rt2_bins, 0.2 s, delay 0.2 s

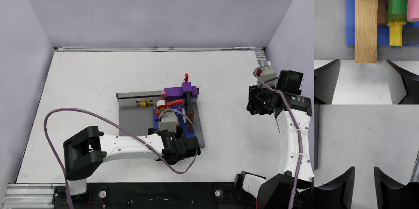R 276 -350 204, 63 12 -77, 19 -98 0, 31. L 180 -18 84, 70 8 -71, 8 -100 -4, 74. Camera -168 9 954, 52 0 -86, -1 -100 0

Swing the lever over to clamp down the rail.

0 128 128 128 128 128 128 162 128 128 129 127 128 128 42
